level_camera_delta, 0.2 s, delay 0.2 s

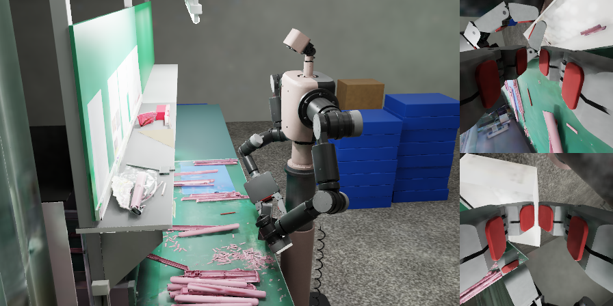R 234 1012 1782, 40 65 -65, 87 -48 6, 9. L 169 966 1745, 12 48 87, -17 87 -46, 24. Camera 1027, 0 34 94, 100 0 0

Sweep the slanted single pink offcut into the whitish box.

R500500500500500500499 L495478500500500501499
